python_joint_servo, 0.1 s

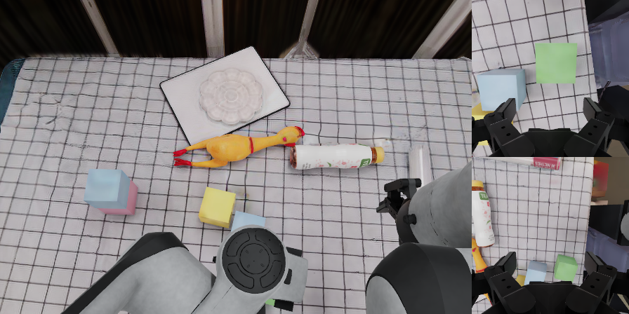R joints 1 -41 1 -153 0 112 44, 332 -238 327, 1 0 -100, -100 -4 -1, 85. L joints -19 -10 -27 -156 -7 148 17, 289 -28 144, 1 0 -100, -98 20 -1, 85. Camera 250 -5 857, 36 0 -93, 3 -100 1
right.servo_j([0.018, -0.713, 0.010, -2.664, 0.006, 1.957, 0.769])
right.gripper.move(0.085)
left.servo_j([-0.324, -0.167, -0.466, -2.724, -0.127, 2.580, 0.305])
left.gripper.move(0.085)

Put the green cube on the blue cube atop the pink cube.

left.servo_j([-0.338, -0.026, -0.548, -2.660, -0.026, 2.641, 0.119])
